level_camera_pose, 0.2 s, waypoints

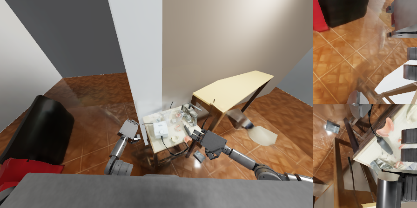R 289 653 314, 16 91 37, 38 29 -88, 65, tips -59 -55 143, -76 -129 142, -53 -149 141, -5 -90 64. L -218 652 379, -34 94 -2, -21 -6 98, 75, tips -58 70 137, -72 151 129, -53 183 130, -11 105 32. Base. Camera 807, -2 68 73, 100 3 0
R572663329516591537538529412065t500500500i500500500m500500500r500500500 L446663345466594498479494598075t500500500i500500500m500500500r500500500 B500500500

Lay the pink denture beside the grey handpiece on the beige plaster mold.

R572663329516591537538529412067i500501500m500501500 L446663345466594498479494598077t500501500 B500510511
